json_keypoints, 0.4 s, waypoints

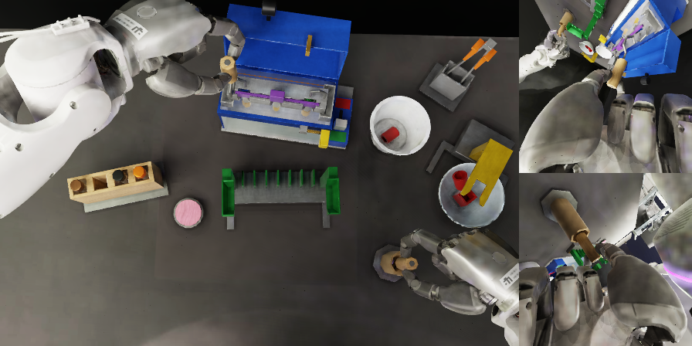R 297 -207 106, -2 67 -74, -100 -2 1, 16, tips -49 -75 197, -47 -97 196, -29 -70 100, -9 -76 95, 9 -85 85. L 538 63 265, -5 -53 -84, 97 -24 10, 17, tips -43 84 191, -42 108 192, -23 78 97, -4 79 90, 17 85 83. Camera 302 11 866, 16 1 -99, 4 -100 -1
{"right": {"points": [299.4, -287.5, 194.9, 314.8, -207.1, 105.4, 278.9, -207.9, 105.7], "thumb": [-49.3, -74.9, 196.5], "index": [-46.8, -97.2, 196.2], "middle": [-29.2, -70.4, 100.1], "ring": [-9.1, -75.5, 95.1], "little": [8.5, -84.8, 84.6]}, "left": {"points": [543.8, 126.7, 366.7, 556.1, 58.1, 267.2, 520.6, 67.0, 263.6], "thumb": [-43.5, 83.8, 191.4], "index": [-41.8, 108.2, 191.6], "middle": [-23.4, 77.6, 97.3], "ring": [-3.7, 78.9, 90.5], "little": [16.5, 85.3, 83.3]}}

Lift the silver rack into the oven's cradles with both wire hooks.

{"right": {"points": [300.0, -287.5, 193.9, 323.7, -206.6, 104.4, 269.9, -208.3, 104.8], "thumb": [-53.8, -66.5, 199.9], "index": [-50.1, -104.8, 199.2]}, "left": {"points": [543.8, 126.5, 366.8, 548.0, 60.1, 266.4, 528.7, 64.9, 264.4], "thumb": [-43.5, 83.7, 191.5], "index": [-41.8, 108.0, 191.5], "middle": [-23.5, 77.7, 97.2], "ring": [-3.6, 78.7, 90.6]}}
